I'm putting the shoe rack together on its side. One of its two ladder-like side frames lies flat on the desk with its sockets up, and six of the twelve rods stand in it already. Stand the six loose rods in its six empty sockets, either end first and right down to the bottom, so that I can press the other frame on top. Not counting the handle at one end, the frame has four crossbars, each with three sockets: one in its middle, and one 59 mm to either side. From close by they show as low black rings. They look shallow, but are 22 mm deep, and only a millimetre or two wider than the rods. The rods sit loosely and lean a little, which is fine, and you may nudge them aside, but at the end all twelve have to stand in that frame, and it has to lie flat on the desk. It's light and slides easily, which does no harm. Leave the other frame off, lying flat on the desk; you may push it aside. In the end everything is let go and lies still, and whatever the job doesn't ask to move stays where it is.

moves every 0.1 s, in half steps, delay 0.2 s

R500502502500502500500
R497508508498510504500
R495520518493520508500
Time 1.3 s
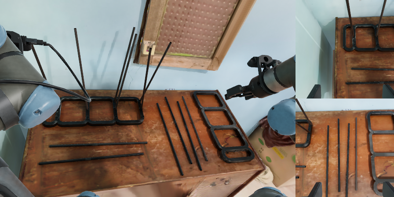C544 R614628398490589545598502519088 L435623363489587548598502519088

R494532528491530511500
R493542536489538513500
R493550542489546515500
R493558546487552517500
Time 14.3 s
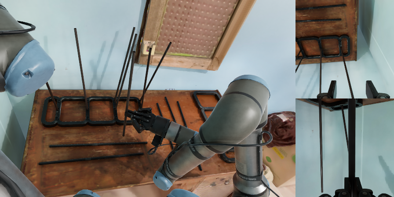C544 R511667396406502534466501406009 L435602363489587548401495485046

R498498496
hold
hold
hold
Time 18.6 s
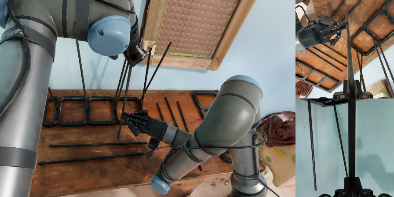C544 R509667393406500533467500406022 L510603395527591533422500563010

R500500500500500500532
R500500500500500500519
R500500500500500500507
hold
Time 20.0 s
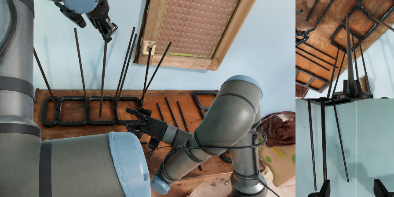C544 R509667393406500533467500406067 L478602429528591530427500568010

L288552607502508496490
L310552578504508496490
L350546553502504498490
L402532529
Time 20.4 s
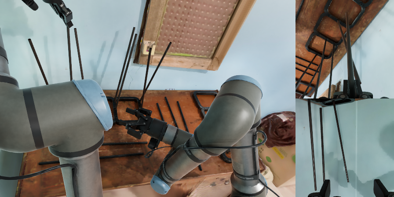C544 R509667393406500533467500406067 L440610450531590530431500572010

L457516513
L488504503
hold
hold
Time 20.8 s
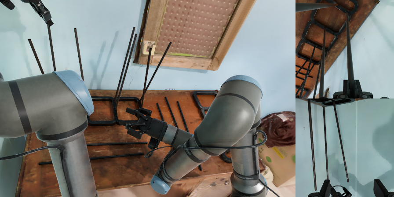C544 R509667393406500533467500406067 L428614453532590530431500573010

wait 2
R498504502
R489516507499502492500
R481536515497502482500
R472556522496504472500
R470570526497504466500
R470582526497504458500
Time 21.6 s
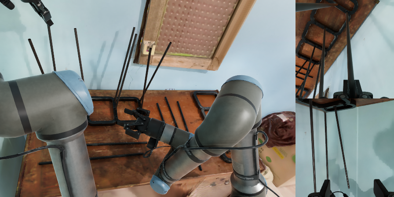C544 R507672395406510534466502406067 L427614454532590530431500573010

R474592522496502452500
R481600519496502450500
R489604513496500448500
R499602508498498448500
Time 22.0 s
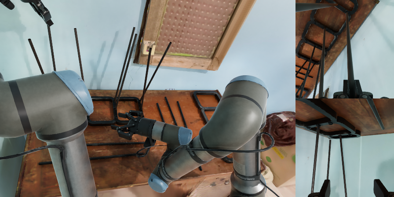C544 R502686399412533535466508406067 L427614454532590530431500573010

R508596503498496448500
R514588499498494452500
R518576495497494456500
R520560495499494464500
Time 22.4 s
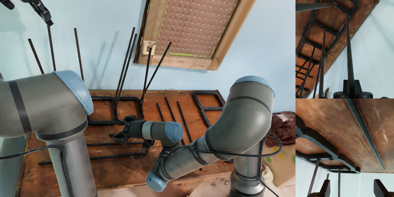C544 R503707400430563532472518406067 L427614454532590530431500573010

R518544495498496472500
R512526497499496484500
R504510498499498492500
hold
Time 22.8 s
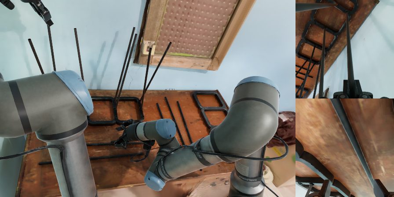C544 R506716400442576529479521405067 L427614454532590530431500573010

hold
hold
hold
R502508498497494488468 L496504498
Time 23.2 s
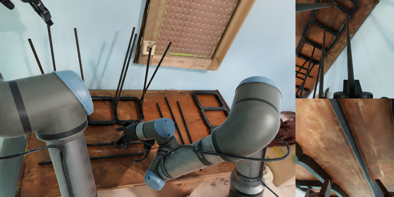C544 R506716400443577529480521404067 L427614454532590530431500573010

R502514498492490475468 L494506496
R502516498488484467470 L492508495
R502516500489486465487 L494504496
R504516498489484465500 L498506498
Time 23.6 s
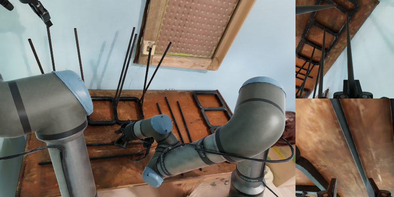C544 R506718399452584523487519403034 L426616453532590530431500573010

R502514498489486465500 L500508498
R502514498488484467500 L504506500
R504514500489486465500 L504506500
R504514498489484465500 L504504500
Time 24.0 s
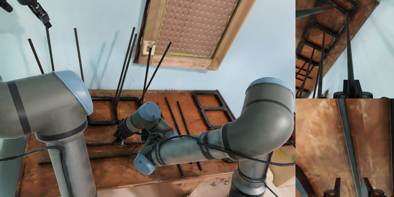C544 R507721399470594513500513401035 L426617453532590530431500573010

R504516498489486465500 L504504500
R504516496489484465500
R504516498489486465500 L504500500
R502514498492490477500 L504500498
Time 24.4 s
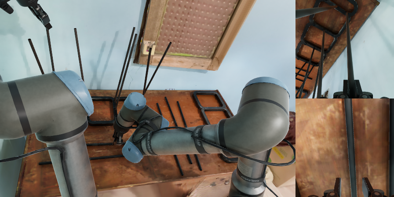C544 R507723399490599504512505401035 L426618453532590530431500573010

R502514500497496490500 L504502498
R502514500
R502514500 L500502502
R502514498 L500502502
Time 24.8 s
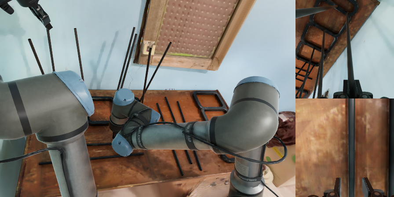C544 R508725399500600500516500401035 L426618453532590530431500573010

R502514498
R502510498
R500510500 L502504500
R502508500 L502504500
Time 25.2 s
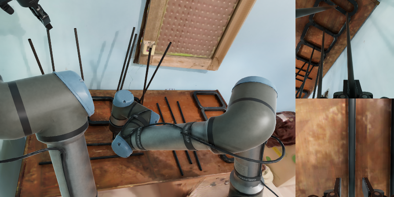C544 R508727398500600500516500401035 L426618453532590530431500573010

R500508500
R502506500 L500500500
R502510500
R502508500
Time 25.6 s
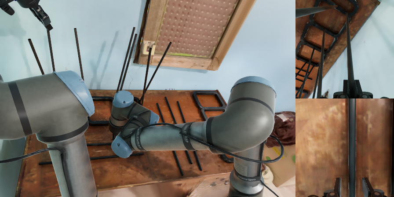C544 R508728398500600500516500401035 L427619453532590530431500573010

R502508500 L500502500
R502508500
R502508500 L500502500
R502508500 L502504500
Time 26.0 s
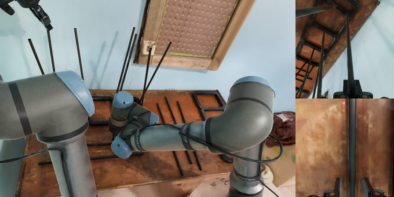C544 R507729398500600500516500401035 L427619453532590530431500573010

R502508498 L502504500
R502508498 L500506500
R502508500 L498504500
R502506500 L498504500
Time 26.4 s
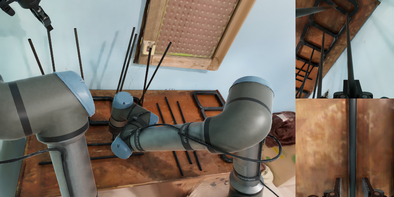C544 R507729398500600500516500401035 L427620453532590530431500573010

R502504500 L498504500
R502504500 L498504500
R502504500 L498504500
hold
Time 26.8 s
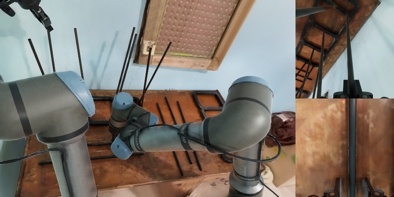C544 R507730398500600500516500401035 L427621453532590530431500573010

hold
hold
hold
R500500500500500500466 L498506500
R500500500500500500466 L500512500
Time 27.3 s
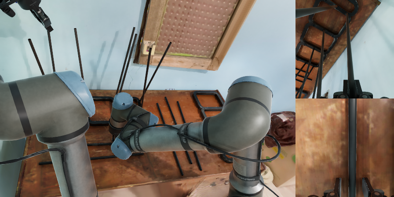C544 R508730398500600500516500401035 L427621453532590530431500573010

R500500500500500500468 L500514500
R500500500500500500484 L500514500
R500500500500500500490 L500510500
R500500500500500500490 L500510500
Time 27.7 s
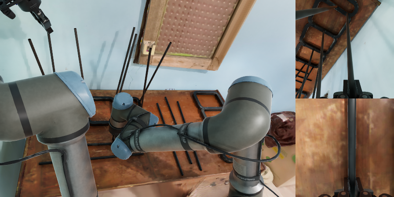C544 R508730398500600500516500401011 L427623453532590530431500573010

R500496500500500500490 L500508500
R500490500 L500508500
R500480500 L500504500
R498472500
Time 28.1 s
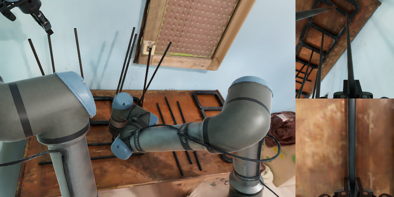C544 R508730398501600500516500401011 L427624453532590530431500573010

R500466502 L500504500500502500536
R500464504 L500504500500502500536
R500474504 L500504500500500498536
R500474506503506508490 L500502500500500498525
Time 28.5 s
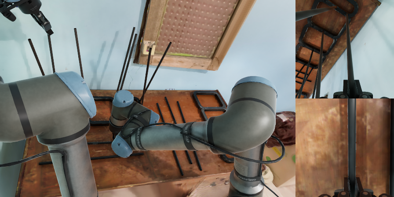C544 R508725398501600500516500401011 L427625453532590530432499573021

R499472508509512517490 L500500500500500500513
R500474506507510515490
R500476506509510517490 L500488500
R500472506509512519490 L500480500
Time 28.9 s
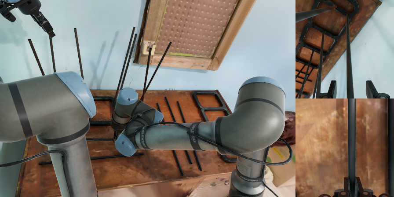C544 R508721399494600504511504401011 L426625453532590530432500573046

R500476506509510517490 L500482500
R500474506507510515490 L500482500
R501474508509512517490 L500476500
R502476506507510515490 L500478500
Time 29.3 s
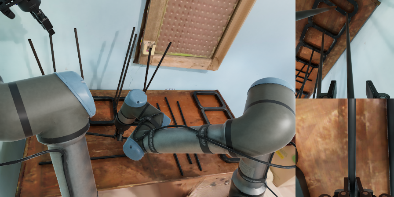C544 R508718400485599509505510401011 L427622453532590530432500573046

R502476506509510517490 L500478500
R501472508509510517490 L500476500
R502476506509510515490 L500478502
R501476508507510515490 L500480500
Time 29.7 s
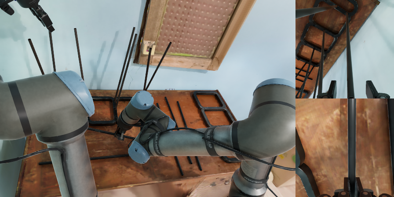C544 R509713402476596516497515401011 L427617453532590530432500573046

R501474508509512519490 L500476500
R502476506507510517490 L500478500
R501476508509510515490 L500480500
R501472508509512517490 L502478500
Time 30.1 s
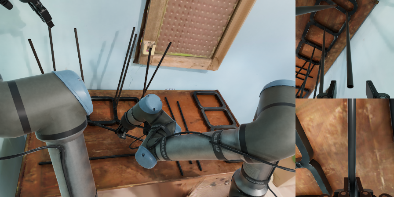C544 R509709403467592522488519403011 L426613453532590530432500573046

R500476506507510515490 L500478500
R500476506507510517490 L510488497
R499474508509512519490 L521496492
R502476506509510517490 L521494492
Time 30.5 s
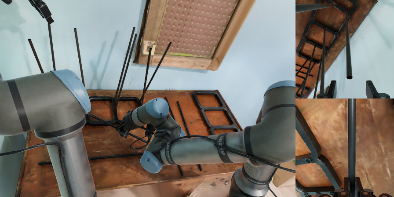C544 R510706405462588528481522404011 L427610453532590530432500573046

R502476506509510515490 L521492492
R501472508511512517490 L523492490
R502476506507510515490 L519494491
R500476506507510517490 L519492491
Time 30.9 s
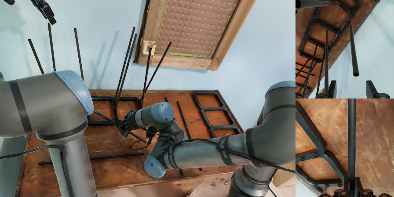C544 R510702406455581537471526408011 L431610452532590530432500573046

R501472508508512521490 L521492490
R501476508509512517490 L521494492
R502478506509510517490 L521494492
R501476508511512519490 L523494492
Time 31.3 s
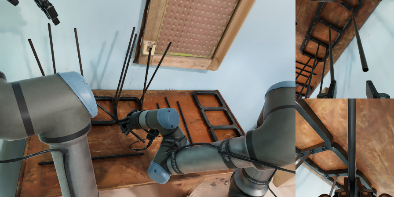C544 R511697408449574544461527412011 L434609450532590530432500573046

R502478506509512519490 L519494489
R501480508509512519490 L519492489
R503476508510514521490 L521492490500502498500
R504480506511512519490 L521494492
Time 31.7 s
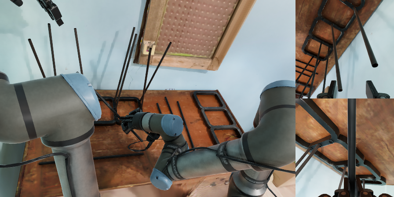C544 R511694409445566552453527416011 L437608449532590530432500573046

R502480506511514519490 L521494492
R501478508512516523490 L523494490
R503470510516520531490 L529490486
R505472510516520531490 L531490486
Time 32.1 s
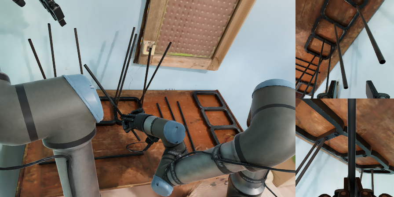C544 R512689411442553562441526423011 L441607447533590530432501574046

R503474510516520531490 L531490486
R503476508516520531490 L529492488
R502486504510512521490 L519494491
R502484506507510517490 L517494491
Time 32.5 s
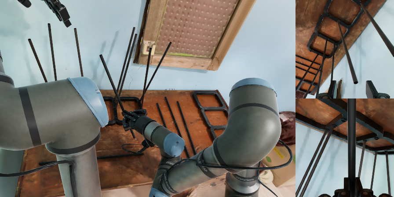C544 R513685413442535574428520434011 L446606445533590530432501574046

R501480508507510515490 L519494491
R501478508509512517490 L521494492
R502480506509510517490 L517494493
R502482506507510515490 L515494493
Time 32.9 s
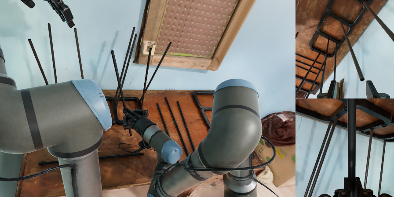C544 R514681414445525580421516440011 L449605444533590530432501574046

R502482506507510515490 L515494493
R500486504505508512490 L513496493
R500486504505506512490 L508496495502502500500
R500486504505506510490 L506498496
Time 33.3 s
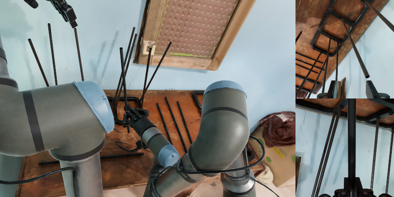C544 R514678416448517584417511446011 L451604443533590530432501574046

R500488504505506510490 L506496496
R500490504505506508490 L506498496
R500490502503504508490 L506496496
R500490502504504506490 L506498498
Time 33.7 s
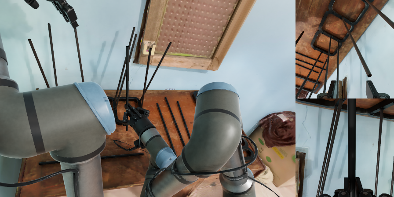C544 R515676417450511586414507450011 L452604442533589530433500574046

R500492500502502506490 L504498498
R500494502502502504490 L504496498
R500494502502502504490 L504498496
R500494502504504504490 L504498498
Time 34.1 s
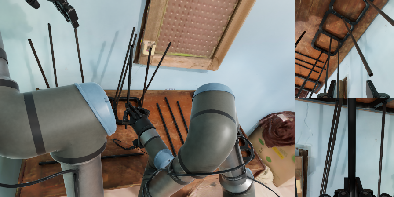C544 R515675417452508587413505451011 L453604442533589530433500574046

R500494502504504506490 L502498498
R498494500504502504490 L502498500
R498492502502502504490
R498492502502502504490 L502500498
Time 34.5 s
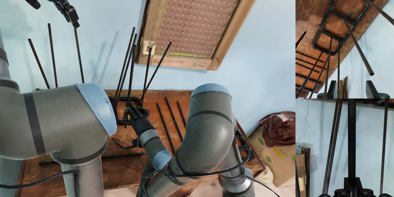C544 R516674418454505588412503453011 L453603442533589530433500574046

R500494502502502506490
R500494500502502506490
R500494500502502504490 L502498500
R498494500502504504490
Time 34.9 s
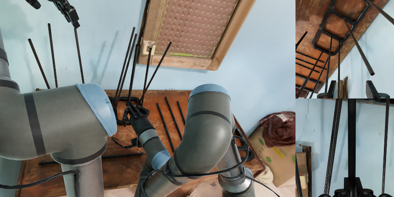C544 R516673418455502589411502455011 L453604442533589530433500574046

R498494502
R498496500
hold
hold
